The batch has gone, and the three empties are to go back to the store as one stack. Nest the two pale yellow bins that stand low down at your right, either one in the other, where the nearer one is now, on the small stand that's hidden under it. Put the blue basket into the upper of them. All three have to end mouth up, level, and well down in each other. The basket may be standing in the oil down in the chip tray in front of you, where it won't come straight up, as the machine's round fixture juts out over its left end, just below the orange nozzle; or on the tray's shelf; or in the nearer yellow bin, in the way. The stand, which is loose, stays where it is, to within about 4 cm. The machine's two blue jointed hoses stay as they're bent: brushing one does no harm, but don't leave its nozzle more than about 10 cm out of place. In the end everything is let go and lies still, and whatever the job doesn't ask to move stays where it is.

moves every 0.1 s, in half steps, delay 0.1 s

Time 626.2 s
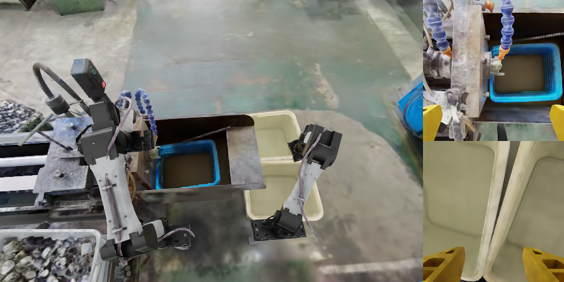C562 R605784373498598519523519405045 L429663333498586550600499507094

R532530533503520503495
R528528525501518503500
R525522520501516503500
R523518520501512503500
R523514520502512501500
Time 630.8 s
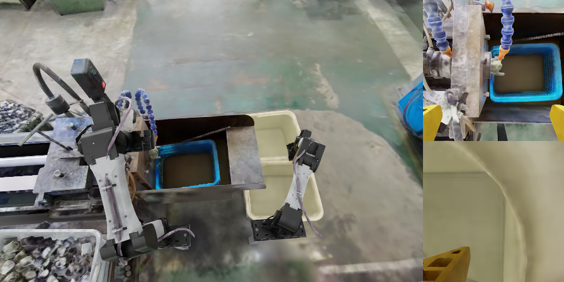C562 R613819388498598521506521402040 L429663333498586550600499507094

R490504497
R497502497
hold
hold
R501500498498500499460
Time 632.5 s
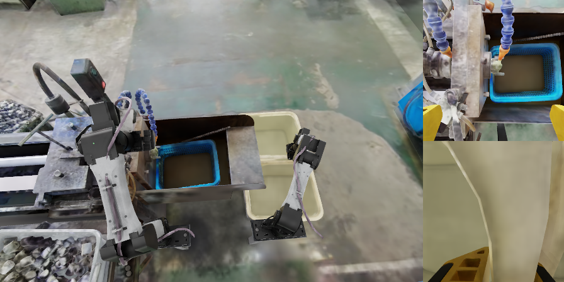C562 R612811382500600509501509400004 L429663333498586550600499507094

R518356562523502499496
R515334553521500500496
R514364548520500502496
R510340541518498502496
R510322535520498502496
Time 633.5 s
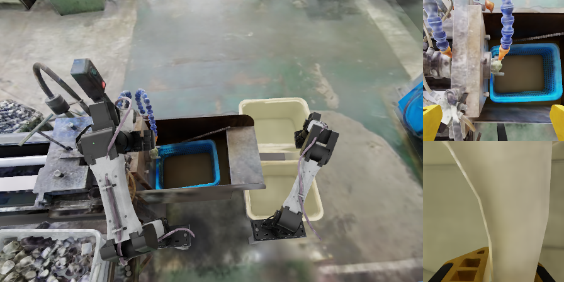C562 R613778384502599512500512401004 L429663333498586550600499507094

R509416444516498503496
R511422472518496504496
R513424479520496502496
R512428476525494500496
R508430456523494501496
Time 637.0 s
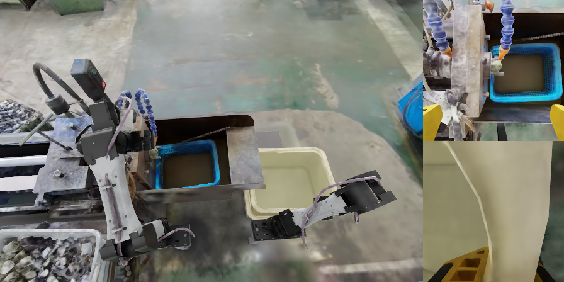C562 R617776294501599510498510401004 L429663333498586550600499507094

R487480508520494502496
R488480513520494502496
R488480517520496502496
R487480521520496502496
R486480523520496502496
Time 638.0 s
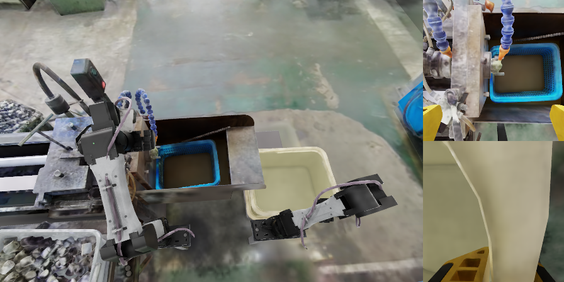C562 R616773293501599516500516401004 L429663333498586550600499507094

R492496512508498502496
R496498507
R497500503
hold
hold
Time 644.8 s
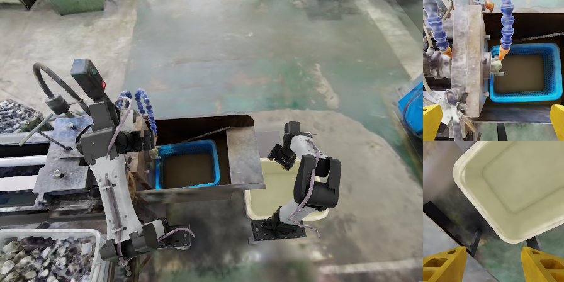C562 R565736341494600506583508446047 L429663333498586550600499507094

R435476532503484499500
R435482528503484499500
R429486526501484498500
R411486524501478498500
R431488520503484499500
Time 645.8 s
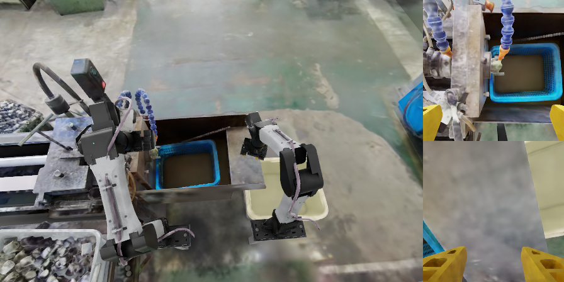C562 R536733348495600503596505474047 L429663333498586550600499507094

R423488520503482499500
R409488522503478499500
R428488517503484499500
R429492513503484499500
R421496513501482498500
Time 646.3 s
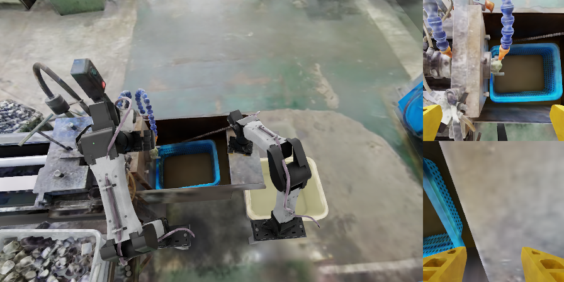C562 R523733351496600501599504487047 L429663333498586550600499507094

R408498511501478498500
R424498509500482500500
R436498505502484501486
R444500503502486501486
R445500502502486501494
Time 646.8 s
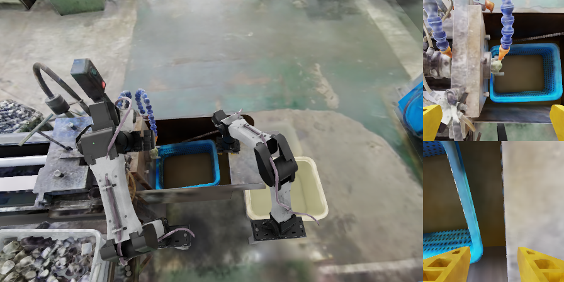C562 R510735353497600500600503499034 L429663333498586550600499507094

R450500499500486500500
R458498499500488500500
R462496501502490501500
R464496501502490501500
R466496500502490501500
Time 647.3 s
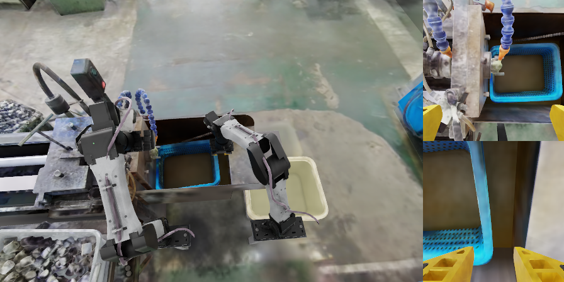C562 R504736353498600499600502504034 L429663333498586550600499507094

R466496500502490501500
R469498499502490501500
R471496499502492501500
R477494499502494501500
R481492500
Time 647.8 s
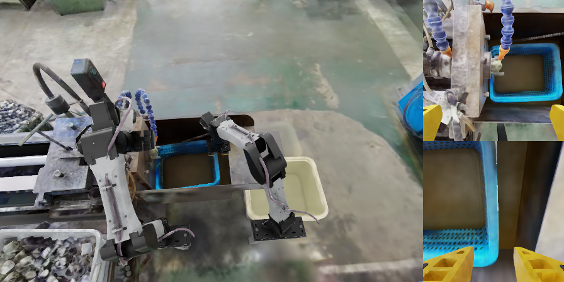C562 R501737353498600499600502507034 L429663333498586550600499507094

R483492501
R484492499
R483492501
R487494500
R492496499
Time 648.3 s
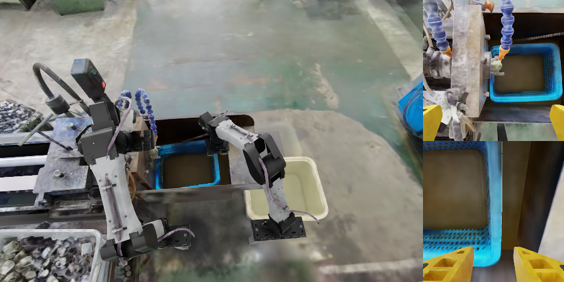C562 R499736353497600500600503509034 L429663333498586550600499507094

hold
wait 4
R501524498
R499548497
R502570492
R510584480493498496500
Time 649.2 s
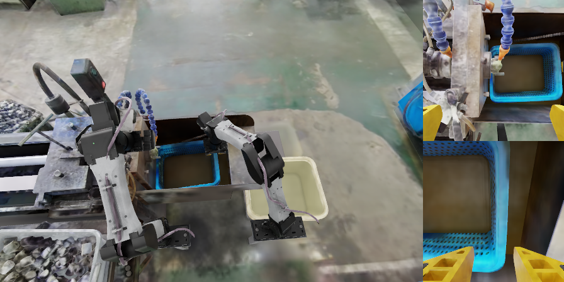C562 R497740355496600503599504509034 L429663333498586550600499507094

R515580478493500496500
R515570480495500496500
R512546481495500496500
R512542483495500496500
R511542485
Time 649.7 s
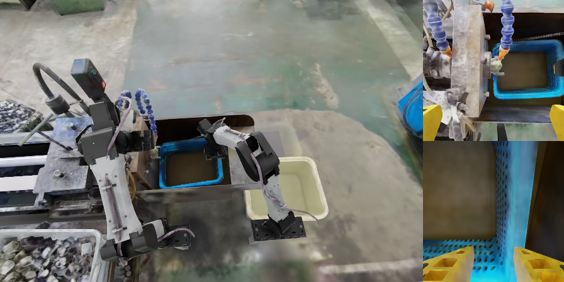C562 R498750354497600501599503510034 L429663333498586550600499507094

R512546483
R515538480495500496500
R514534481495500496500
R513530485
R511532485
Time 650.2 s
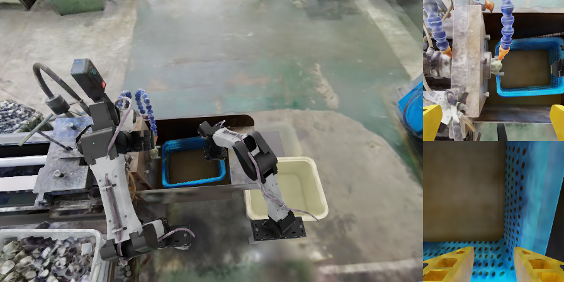C562 R497755354497600502599503510034 L429663333498586550600499507094

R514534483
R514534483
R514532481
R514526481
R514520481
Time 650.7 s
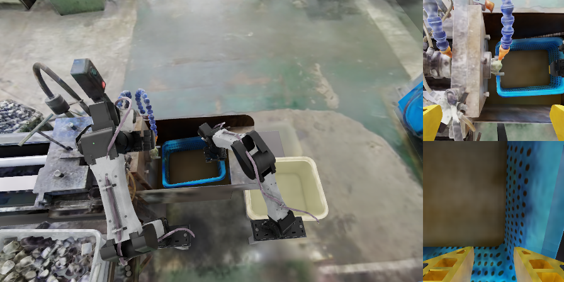C562 R497758354497600502599503510034 L429663333498586550600499507094

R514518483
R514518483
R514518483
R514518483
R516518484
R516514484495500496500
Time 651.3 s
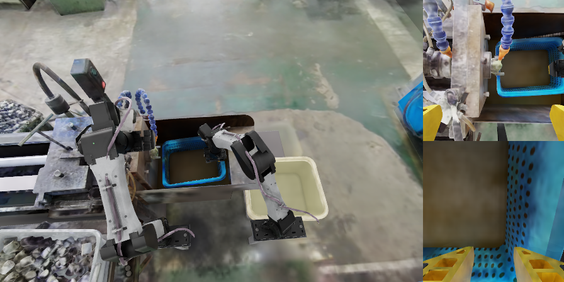C562 R498759353497600502599503510034 L429663333498586550600499507094

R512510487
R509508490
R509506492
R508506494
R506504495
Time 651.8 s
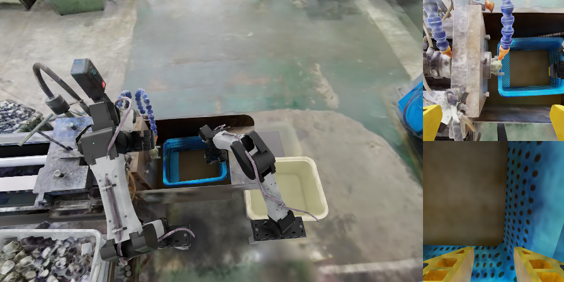C562 R498760352497600501599503510034 L429663333498586550600499507094

R506504495
R504478499
R501450503
R504436514502502488500
R499422535509502480500
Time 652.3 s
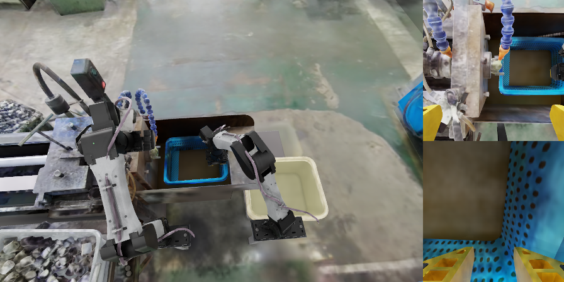C562 R502759347504600493599497510034 L429663333498586550600499507094

R495418563520502471500
R494428572523502465500
R501444563523502459500
R508448561523504455500
R498458554524504472500
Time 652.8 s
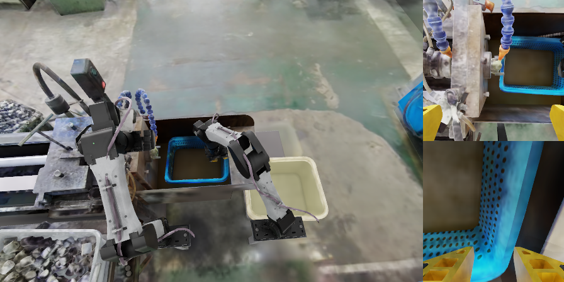C562 R507748353533594493594468512034 L429663333498586550600499507094

R487466548524502489500
R485470535519502500500
R483472528516502503500
R480476525513502504500
R480476523513502506500
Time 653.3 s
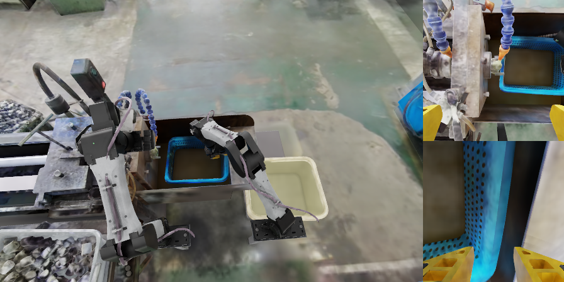C562 R507746356539592499592461510034 L429663333498586550600499507094

R484480518509502505500
R489488509506500502500
R491490508
R497494503
hold
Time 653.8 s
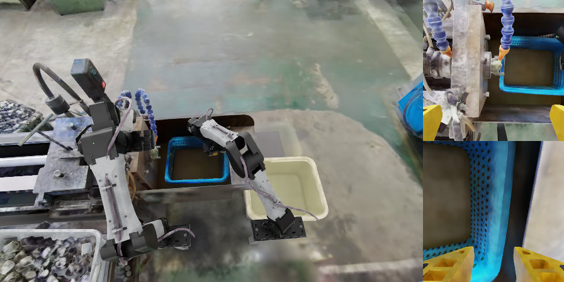C562 R505744359538593502592462508034 L429663333498586550600499507094

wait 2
R507498498500504500500
R513498498501508498500
R518496495501512498500
R523496495501512496500
R526496491501514496500
R526496491501512496500
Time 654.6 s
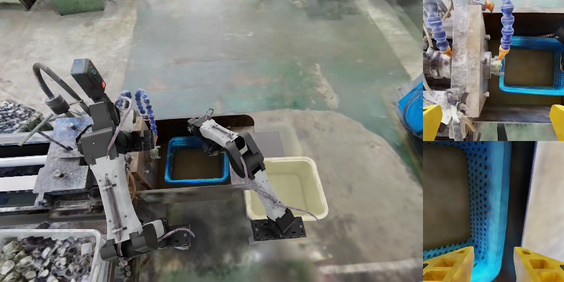C562 R506744358539592502592461504034 L429663333498586550600499507094

R526496491499510496500
R523494495499506497500
R520494496
R518494497
R520494498
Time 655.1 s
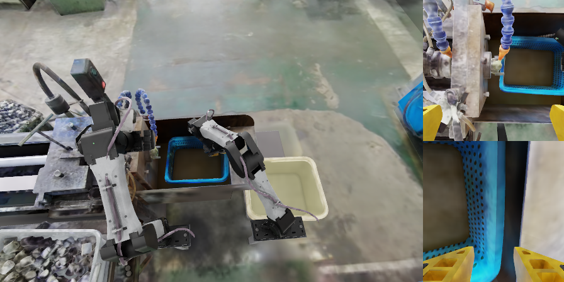C562 R507745357540592501592460502034 L429663333498586550600499507094

R515492498
R508490501
R501490503
R497492501
hold
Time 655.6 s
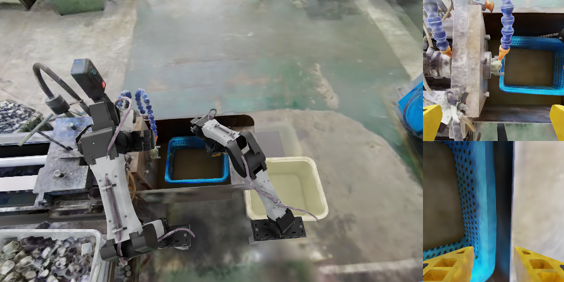C562 R509744357540592500592460500034 L429663333498586550600499507094

hold
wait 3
R470508501499500516500
R441516500500498534500
R417522497498496547500
R406520487492492552500
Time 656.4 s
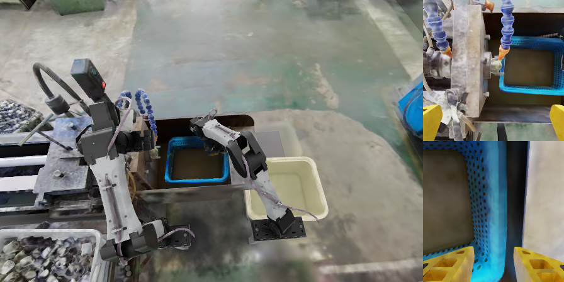C562 R503746359529596503596471498034 L429663333498586550600499507094

R400520483489490553500
R397522480487488555500
R395522475486488557500
R391522472488486557500
R390522469488486553500
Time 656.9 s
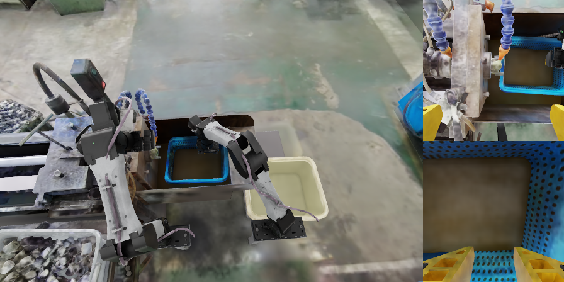C562 R487752361496600504600504499034 L429663333498586550600499507094

R389520467488486551500
R405520468487486540500
R411534462485488533500
R410548465486492531500
R403564463485492529500
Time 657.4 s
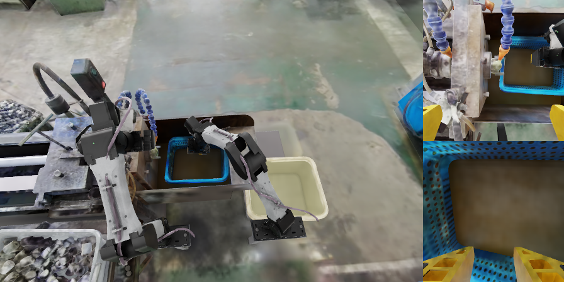C562 R469751362468595507595531504034 L429663333498586550600499507094

R427566458481492519500
R422560463483494520500
R407544475488494524500
R412534481491494522500
R419530472491494516500
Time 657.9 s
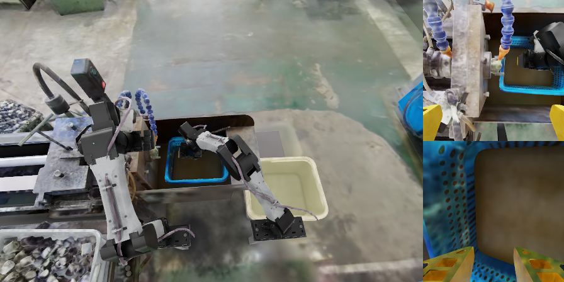C562 R457760359458591502591542504034 L429663333498586550600499507094

R426524470491494510500
R424520474493494508500
R425520472492494506500
R430524469491494503500
R432528468491496501500
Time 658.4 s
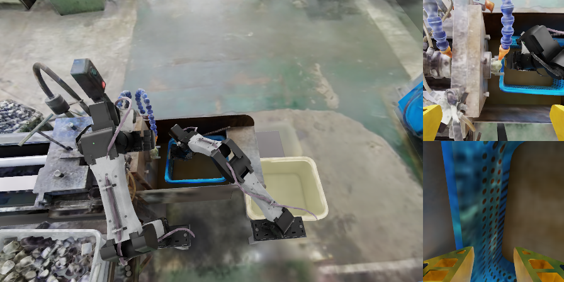C562 R445759357455589501589545504034 L429663333498586550600499507094

R469502473493496496500
R505472478495496488500
R545440491498496480500
R562400509506496481500
R559396525512494487500
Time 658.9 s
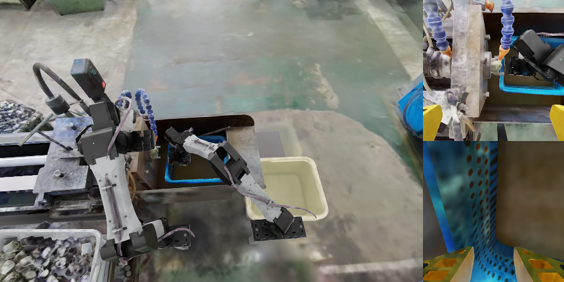C562 R451756349469595492595531501034 L429663333498586550600499507094

R567422534514494488500
R583470522509496480500
R570506505502494480500
R568512503502494480500
R572500506502492480500
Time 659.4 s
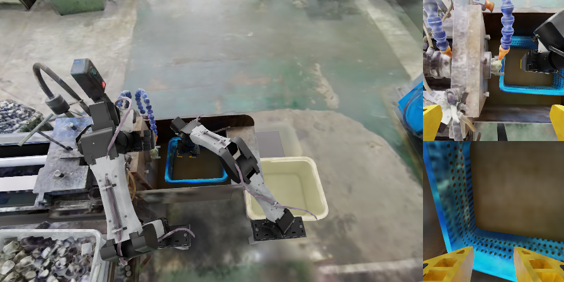C562 R465747354479598498598521501034 L429663333498586550600499507094

R583490509503494478500
R563486514505494485500
R565488512505494485500
R573494506504494482500
R582494507502494480500
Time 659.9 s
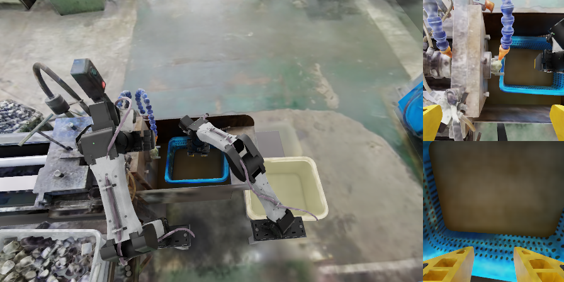C562 R479745355492600499600508502034 L429663333498586550600499507094

R568494509502494482500
R558494510503494484500
R549496505502492486500
R546496502500494487500
R541496504499494489500
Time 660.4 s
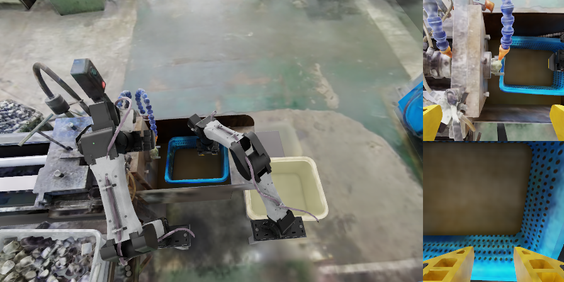C562 R492744357503600500600497502034 L429663333498586550600499507094

R534496505501494492500
R529498503501494492500
R523496501500494494500
R521496500500494494500
R521498500499496496500
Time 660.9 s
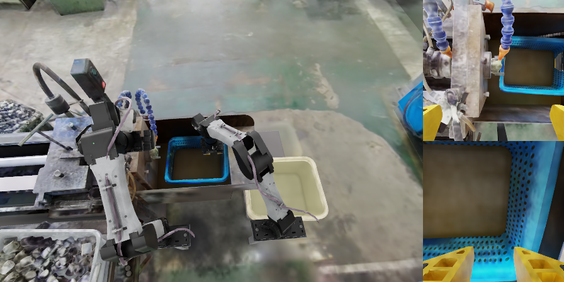C562 R497744357508600501600492502034 L429663333498586550600499507094

R521498500499496496500
R516498501
R510498501
R504498499
R504498499
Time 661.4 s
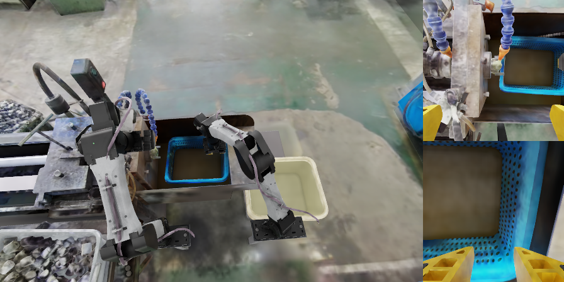C562 R500744358510599501599490502034 L429663333498586550600499507094

hold
hold
hold
hold
hold
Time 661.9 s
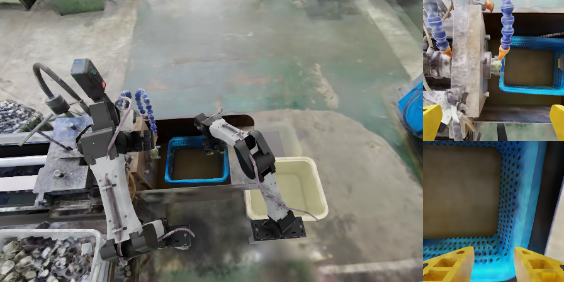C562 R500743358510599501599490504034 L429663333498586550600499507094

hold
R473518498499500510500
R449536496498500518500
R428554494496500526500
R442550486493500521500
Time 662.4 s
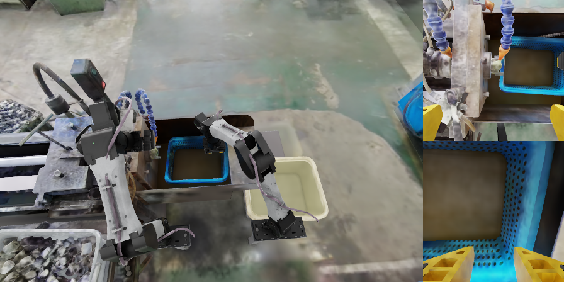C562 R496744360503600505600497504034 L429663333498586550600499507094

R437566474487498521500
R428582469485498522500
R415594469485498527500
R436582463483498520500
R434576462484498518500
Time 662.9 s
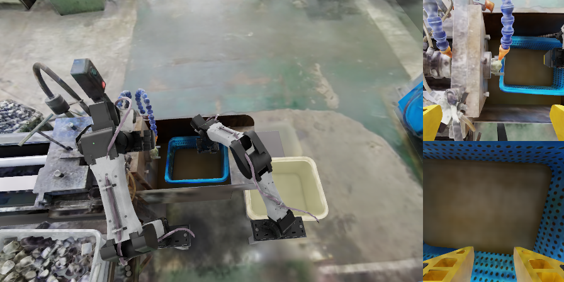C562 R485752361487599505599513506034 L429663333498586550600499507094

R424572468485500520500
R409578469486500525500
R428566469486500519500
R422556475488500519500
R409548484491500522500
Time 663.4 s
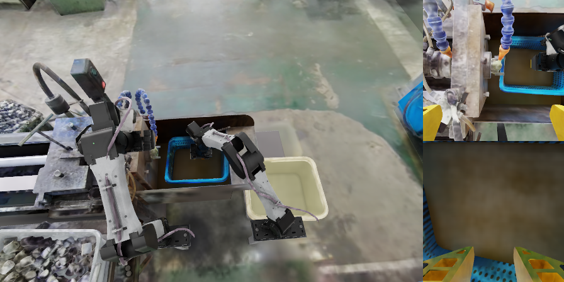C562 R475761358477597501597523505034 L429663333498586550600499507094

R391552487492500527500
R414546479490498520500
R414544475490500518500
R408540479493500517500
R420534481493500515500
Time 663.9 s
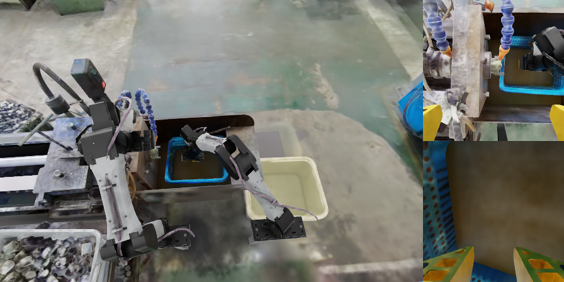C562 R461766358466594501594534505034 L429663333498586550600499507094

R427530473491500510500
R431526474492500506500
R428524475492500504500
R434528471493500502500
R444532472493500502500
